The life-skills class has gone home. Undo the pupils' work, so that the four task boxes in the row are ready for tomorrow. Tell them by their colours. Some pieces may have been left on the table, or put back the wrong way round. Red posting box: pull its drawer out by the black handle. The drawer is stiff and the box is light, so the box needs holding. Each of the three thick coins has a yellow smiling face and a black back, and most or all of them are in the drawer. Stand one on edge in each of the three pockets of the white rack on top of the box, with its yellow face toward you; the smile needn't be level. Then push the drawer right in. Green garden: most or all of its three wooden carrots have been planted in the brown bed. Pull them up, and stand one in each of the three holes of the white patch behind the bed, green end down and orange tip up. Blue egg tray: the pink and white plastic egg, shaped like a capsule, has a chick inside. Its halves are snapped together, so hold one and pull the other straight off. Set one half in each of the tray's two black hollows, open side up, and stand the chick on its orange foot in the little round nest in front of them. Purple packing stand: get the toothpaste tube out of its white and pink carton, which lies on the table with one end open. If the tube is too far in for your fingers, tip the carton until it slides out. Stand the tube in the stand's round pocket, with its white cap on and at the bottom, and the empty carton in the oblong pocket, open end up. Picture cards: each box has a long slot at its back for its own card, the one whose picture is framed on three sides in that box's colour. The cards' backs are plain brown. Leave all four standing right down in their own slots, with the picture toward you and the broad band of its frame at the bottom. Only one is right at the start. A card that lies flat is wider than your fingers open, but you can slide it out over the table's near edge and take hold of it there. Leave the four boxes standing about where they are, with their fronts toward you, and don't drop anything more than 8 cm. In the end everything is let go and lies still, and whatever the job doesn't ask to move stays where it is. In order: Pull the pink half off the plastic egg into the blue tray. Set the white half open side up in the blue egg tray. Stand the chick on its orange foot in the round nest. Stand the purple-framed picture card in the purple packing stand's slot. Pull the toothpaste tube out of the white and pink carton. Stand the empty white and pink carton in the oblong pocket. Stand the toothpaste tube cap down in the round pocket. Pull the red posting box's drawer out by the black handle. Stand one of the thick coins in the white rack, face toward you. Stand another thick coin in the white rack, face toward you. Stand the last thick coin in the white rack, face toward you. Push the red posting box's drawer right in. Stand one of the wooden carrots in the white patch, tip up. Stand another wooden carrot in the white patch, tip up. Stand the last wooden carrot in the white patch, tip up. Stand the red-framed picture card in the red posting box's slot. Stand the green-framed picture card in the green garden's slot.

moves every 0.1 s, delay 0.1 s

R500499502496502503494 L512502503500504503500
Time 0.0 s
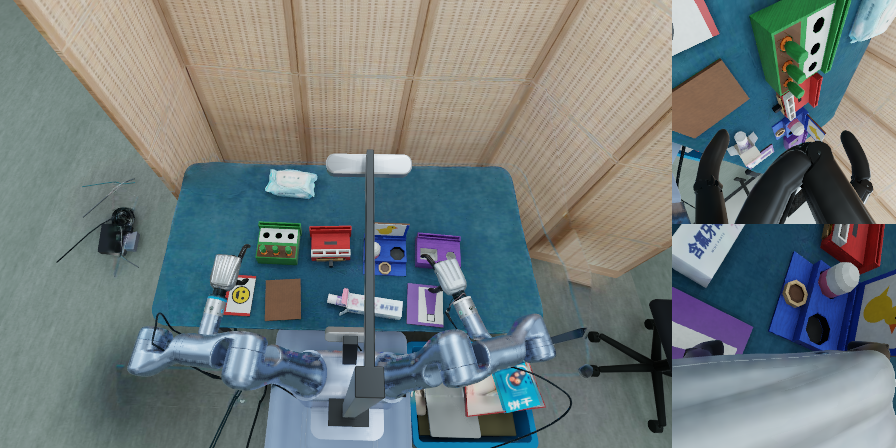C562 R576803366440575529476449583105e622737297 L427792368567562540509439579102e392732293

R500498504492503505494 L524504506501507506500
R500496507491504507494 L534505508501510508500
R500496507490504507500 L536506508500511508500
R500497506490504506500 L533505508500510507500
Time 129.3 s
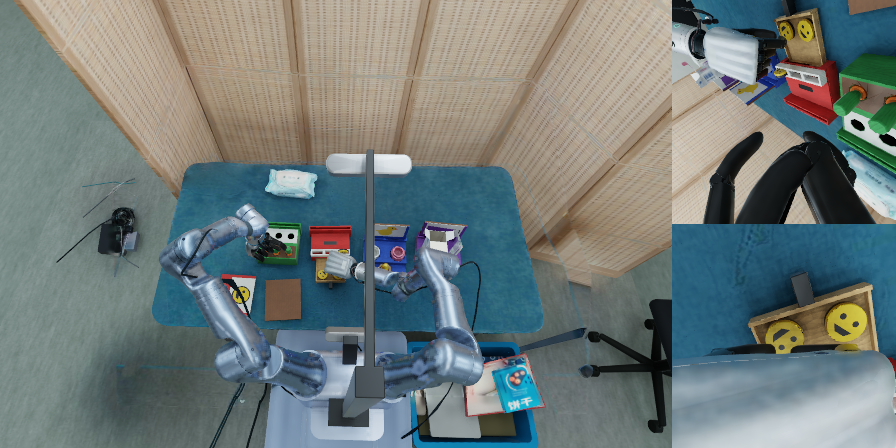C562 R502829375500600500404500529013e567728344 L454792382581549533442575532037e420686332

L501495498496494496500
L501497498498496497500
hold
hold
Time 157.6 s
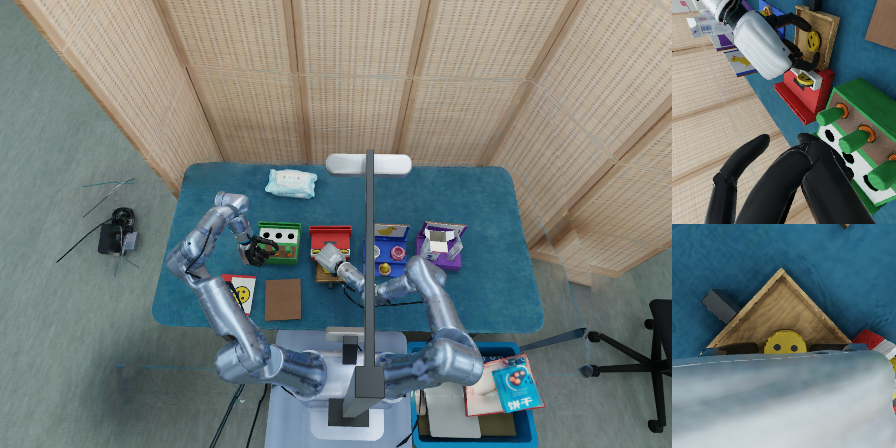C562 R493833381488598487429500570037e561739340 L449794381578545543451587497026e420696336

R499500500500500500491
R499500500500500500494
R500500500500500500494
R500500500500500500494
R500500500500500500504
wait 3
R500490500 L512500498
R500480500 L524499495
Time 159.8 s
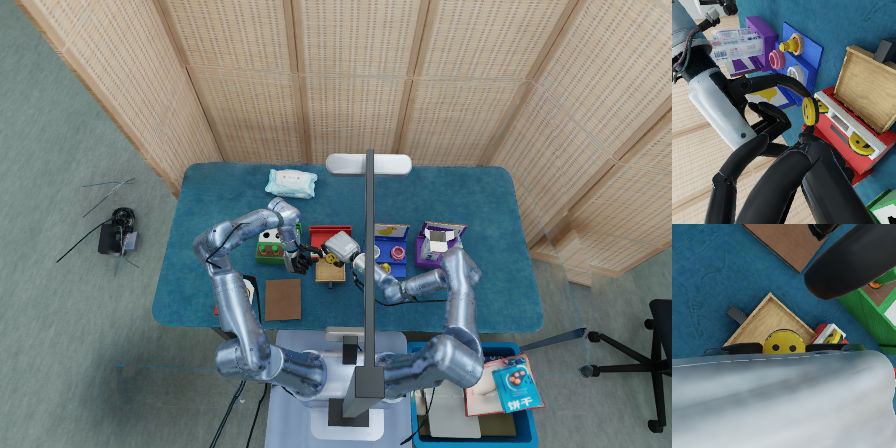C562 R496807380456589486436480574034e583731340 L486794375579545542452588497028e434694342

R505488501499501507500 L508505503
R504490501500501505500 L506505502
R502492500500501504500 L504504502
R502493500500501504500 L501503501
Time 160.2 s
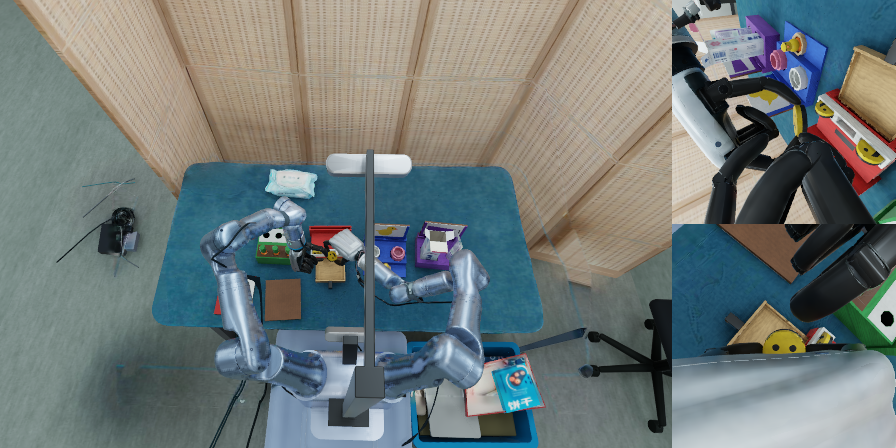C562 R497802380447583486440475576034e588732338 L490795376579544542452588497028e437695343

R502493501500501504500 L498502500
R503493501500501504500 L497501499
R503492501500501505500 L498501499
R502495501 L498501500
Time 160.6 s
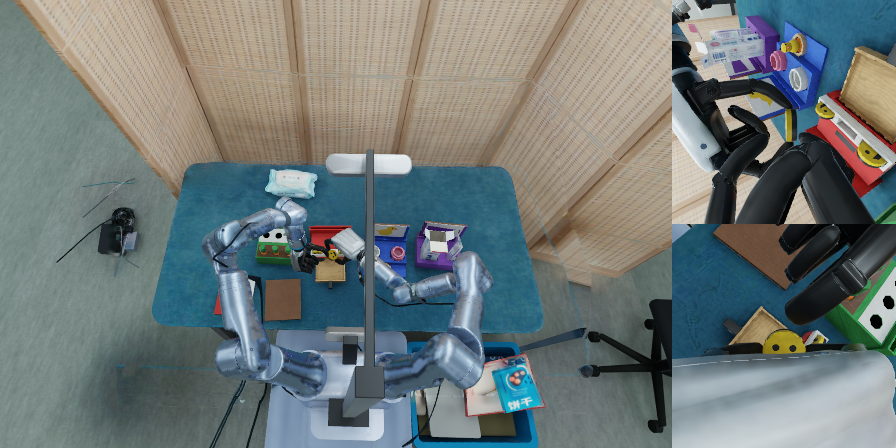C562 R497800380442580486442472576034e590732337 L491795376579544542452588497028e438696344

R501499501 L498501500
L498501500
hold
hold
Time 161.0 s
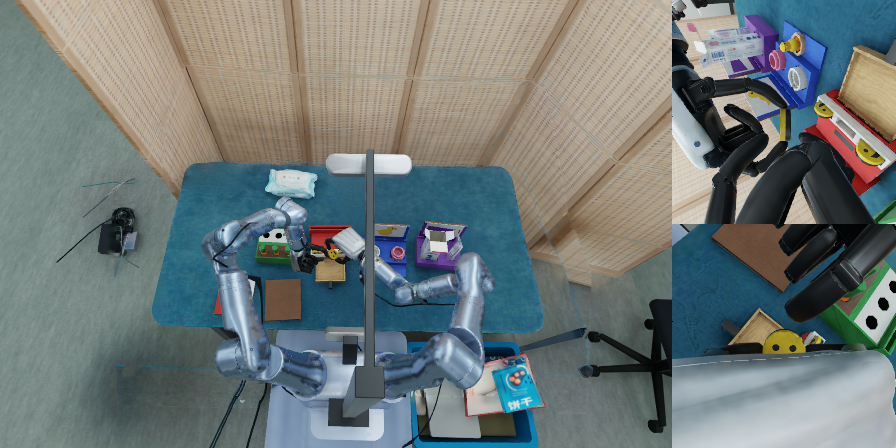C562 R498799381441579486443470577034e590733336 L490796377579545542452588497028e438696344

hold
L504503502500500501500
L508505504500500502500
L510505504
L507504503500500501500
L505503503
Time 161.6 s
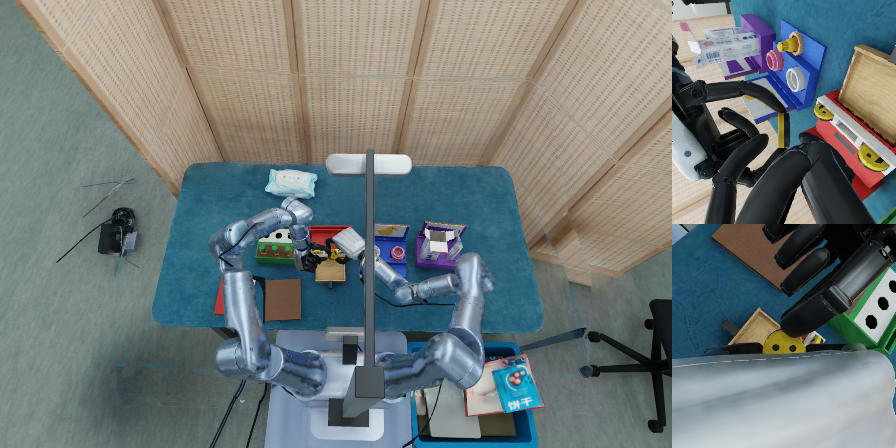C562 R498799381441579486443470577034e591733336 L493797378578546542450587497028e441698345

L506503503
L506503503
L506503503
L505502502
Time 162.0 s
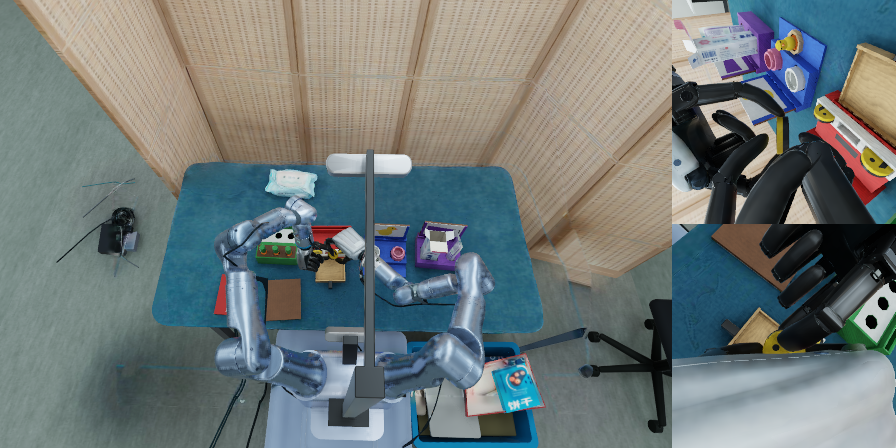C562 R498799381441579486443470577034e591733336 L495799379577547543450586496028e444699346

L503500500
hold
L501500500500500500469
L501500500500500500469
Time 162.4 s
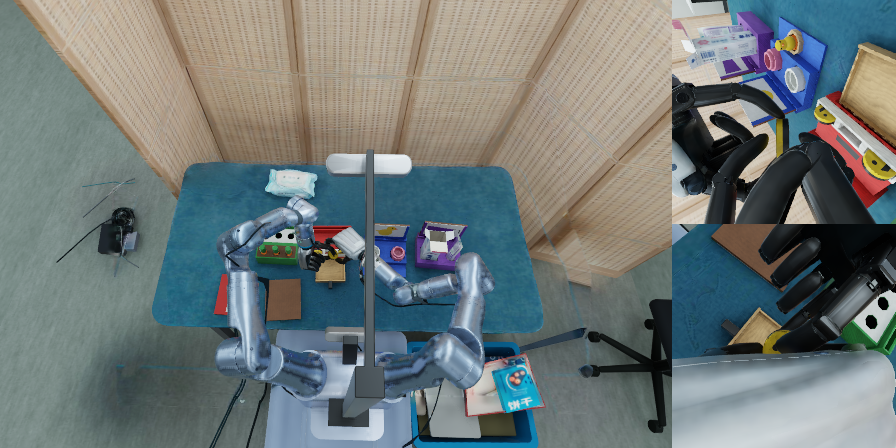C562 R498799381441579486443470577034e591733336 L496799380577547543450586497010e445700346

L501499500500500500495
L500500500
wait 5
R500500500500500500523
R500500500500500500523
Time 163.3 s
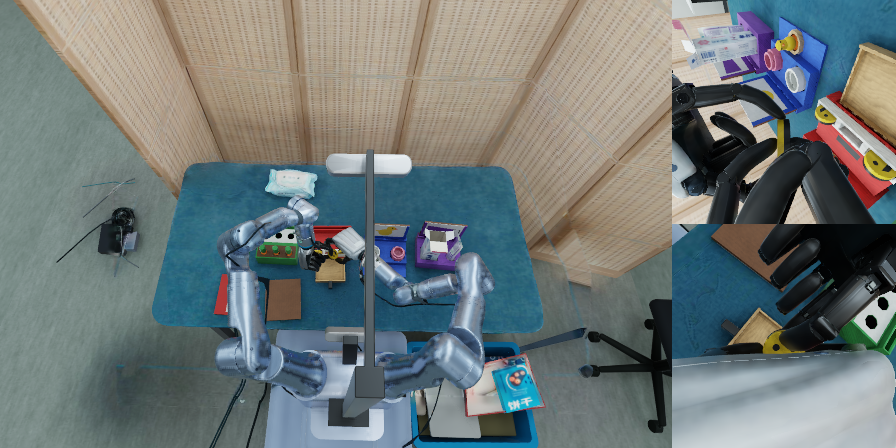C562 R498799381441579486443470577035e591733336 L496799380577547543450586497010e445700346

R500500500500500500512
R500500500500500500505
hold
hold
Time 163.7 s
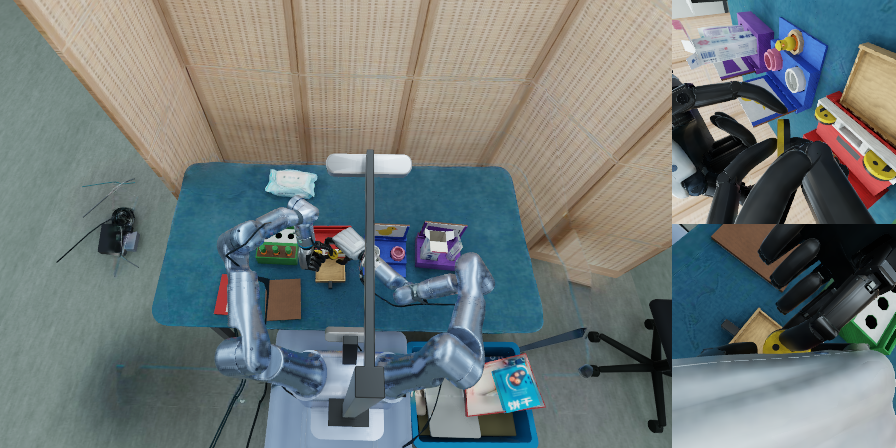C562 R498799381441579486443470577046e591732336 L496799380577547543450586497010e445700346

hold
R506487501 L500501501503504502496
R512475503 L499502503506507503496
R522474501501502499500 L500502505508509504496
R529481496501503498500 L499503506509510505496
R529486494501504498500 L500503505508510504496
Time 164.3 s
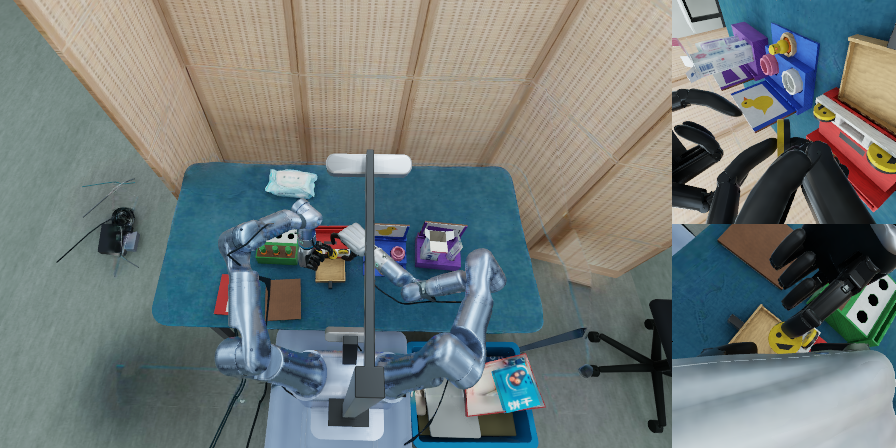C562 R504790380441580488444470577046e596726335 L495800380579548538445583509010e447698346

R530494493502505498500 L500503504507509503496
R532502489502506498500 L500502504508509503496
R535506488502507498500 L500502504508509504496
R524503491501505499500 L500501504506506503496
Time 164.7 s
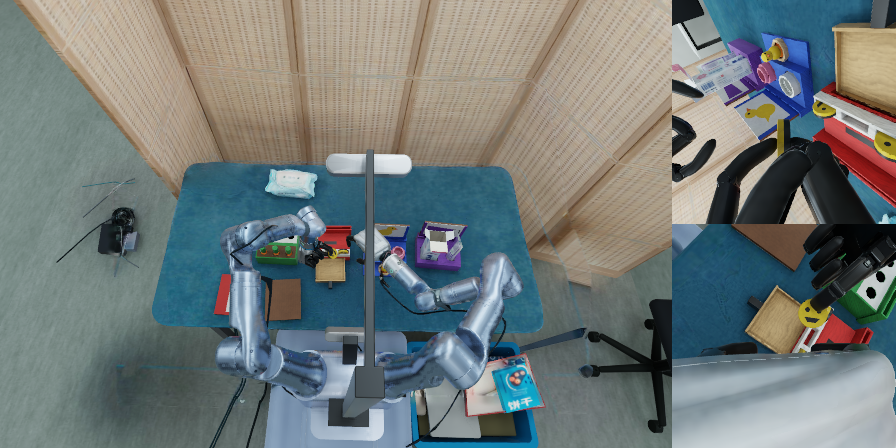C562 R518789376443582496450469581046e605723330 L495802382581548532443578527010e449696345

R525503491501504499500 L500501504505506502496
R530502489502505498500 L499502504507508503496
R536505488502507497500 L500503504508509504496
R523502491501504498500 L501502502505507502496
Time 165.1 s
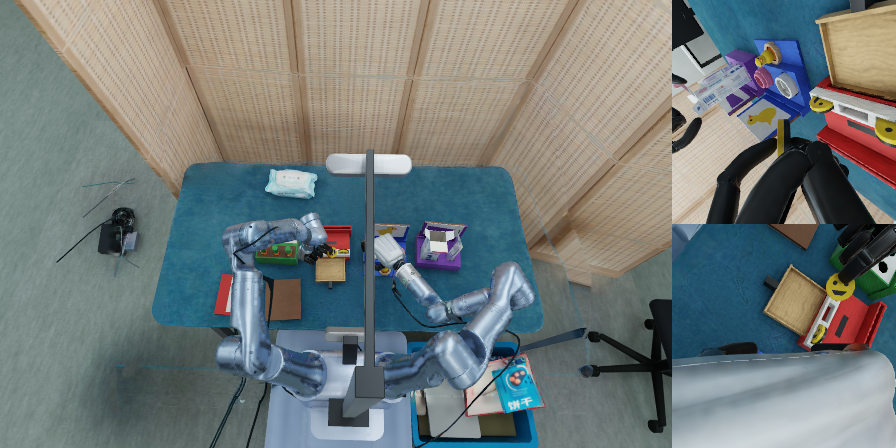C562 R530790372445583502455468584046e611724324 L494803384582549529443572540010e451694345

R524503491501504498500 L501502503505507502496e500500500
R530503489503505498500 L499502504507508503496
R536505487502507498500 L500503503507509504496
R524503491501505499500 L501502502505507503496
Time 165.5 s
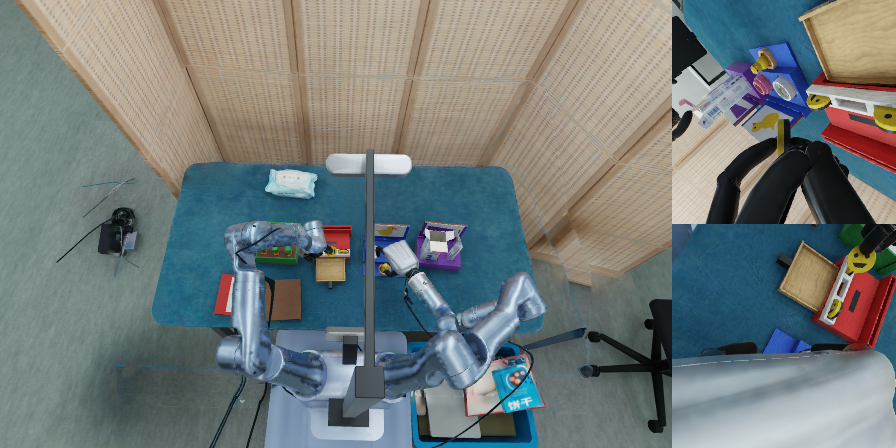C562 R539791369447585507459467585046e615724318 L494804385583550525444566550010e452693345

R524503492502504498500 L501502502505507502496
R529503489503505498500 L500503503506508503496
R536505488502507497500 L500503503507510504496
R525503491501505498500 L501502501505507503496
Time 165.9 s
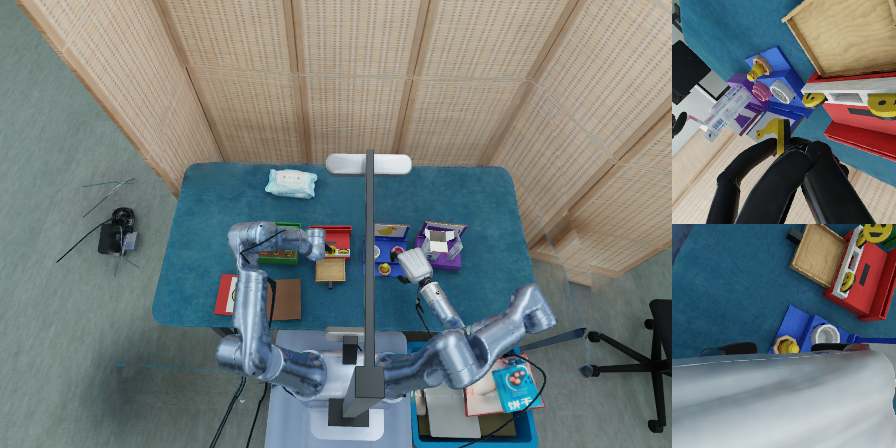C562 R552793364451586514466466588046e620725310 L494805386583552520448558563010e456693344

R525503491502504498500 L501503501505507503496
R530503489502505498500 L500503503507509503496
R536505488502507497500 L500504503508511504496
R522502493502504498500 L500503501505507503496
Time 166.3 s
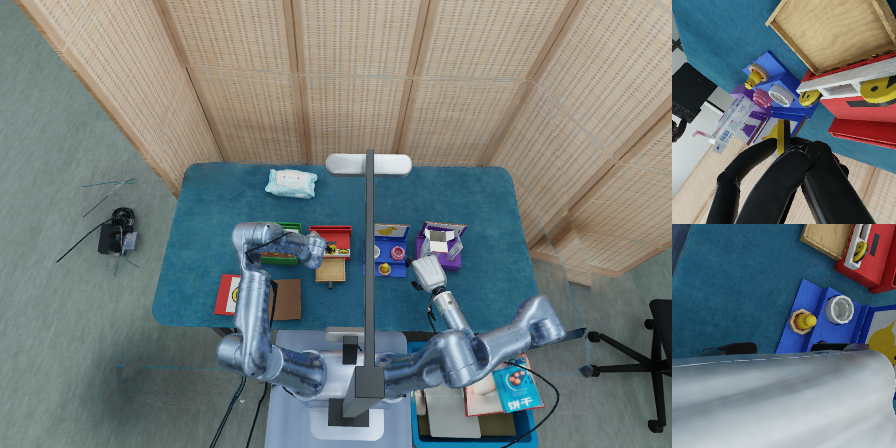C562 R564794360454587520472464589046e623725303 L494806388582554516453549573010e458693344

R519503493501503499500 L500503501506509504496
R523502491502504499500 L498504505510512506496
R518503493501503498500 L498506505512515507496
R505501498 L499506504512516507496e498516505
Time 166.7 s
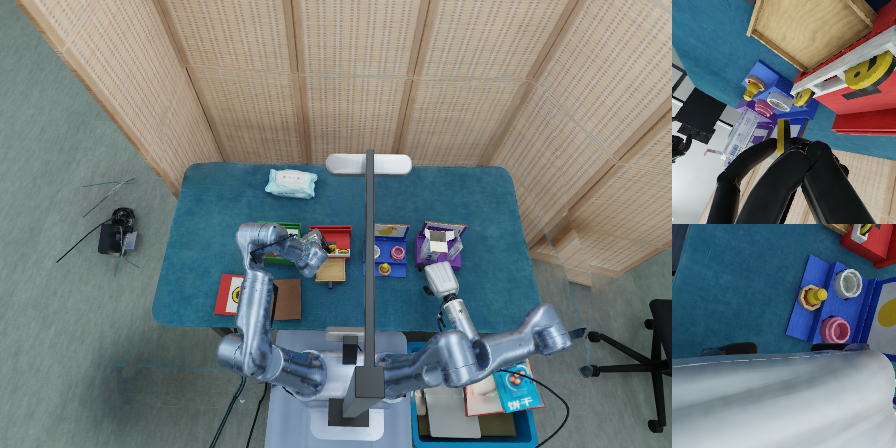C562 R572795357457587524475463589046e625725299 L494807390581558511462536585010e460696345

L498507504511515507496
L499506505511514506496
L498506505512515507496
L497506505512515507496
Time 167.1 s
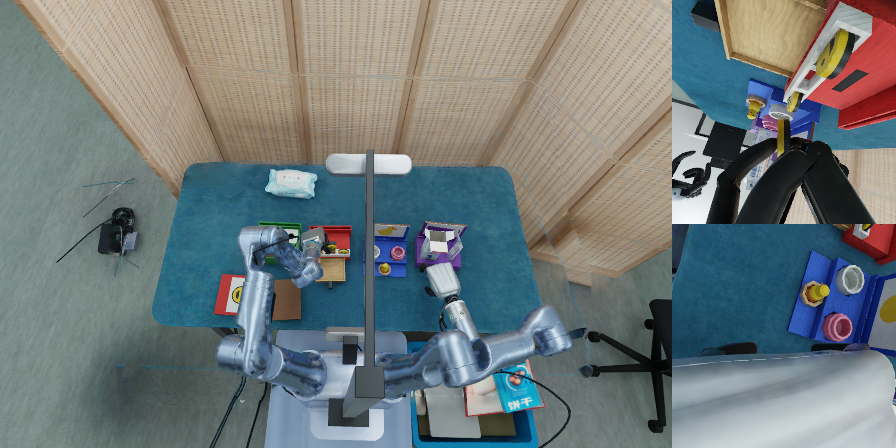C562 R572795357457587524475463589046e625725299 L494810392576564504480517596010e460703346

L498508505512514506496
L498510505512513506496
L498511503507508504496
L499510501502503502496
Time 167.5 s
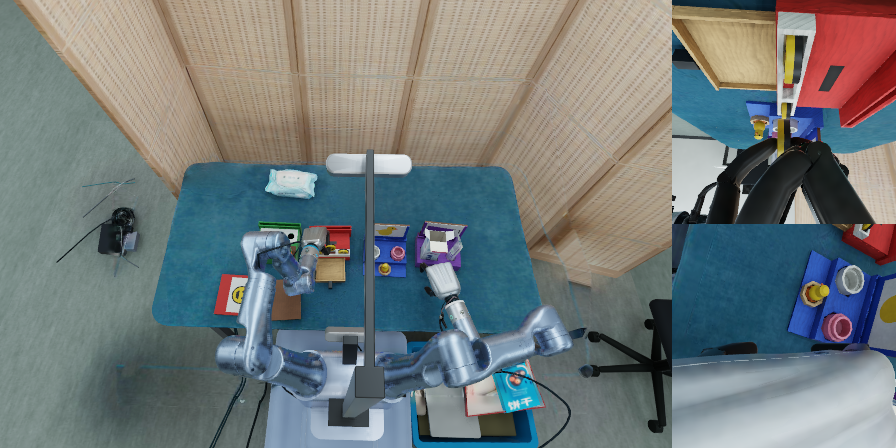C562 R571795357457587524475463589046e625725299 L493813393572569502495503600010e460710347

L499508501
L499508500501501500496
L499508500
L499508500501501501496
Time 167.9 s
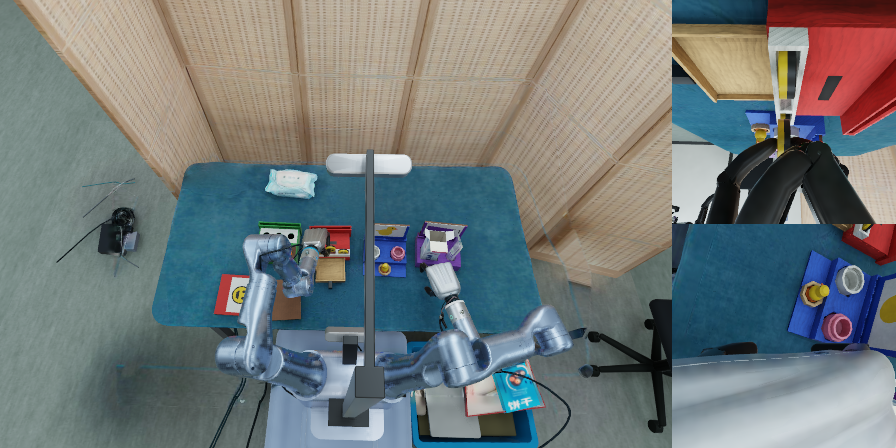C562 R571795357457587524475463589046e625725299 L493816394571570501498501600010e460714347

L499506501
L499504501
hold
hold
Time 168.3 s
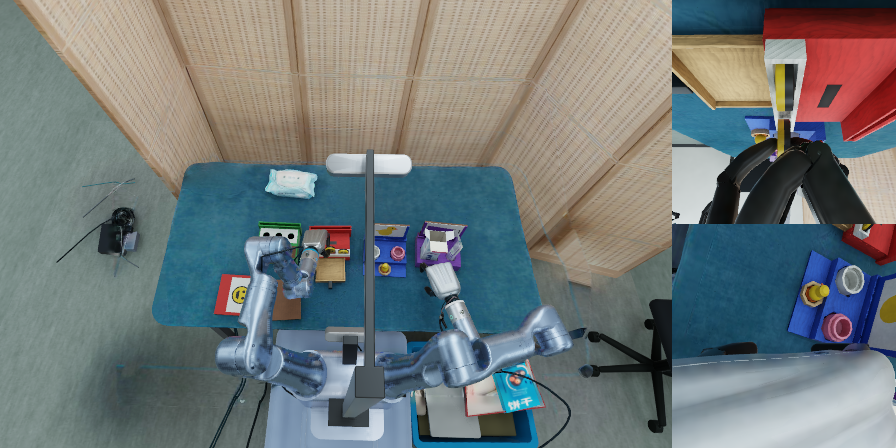C562 R571795357457587524475463589046e625725299 L493818394571571501498500600010e461717347

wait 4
L500503500500499500496
L500506500500498500496
L500507499
L501506500
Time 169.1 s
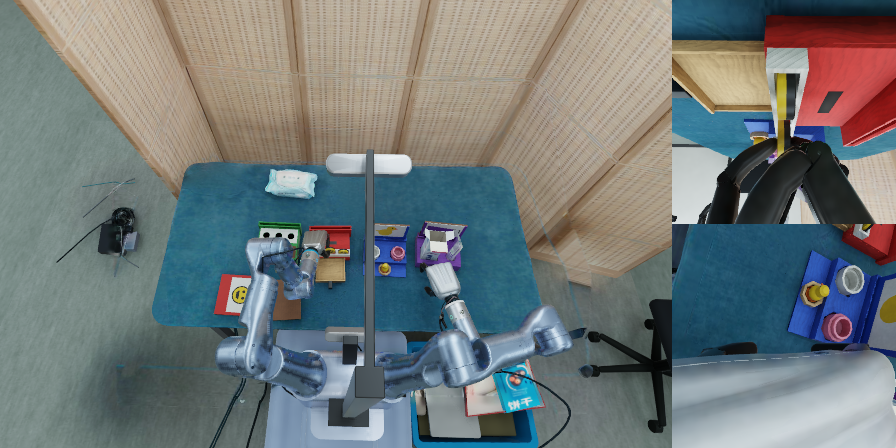C562 R571795357457587524475463589046e625725299 L493820394571571502497500600010e461718347

L501506501
L500500500
L500500500
hold
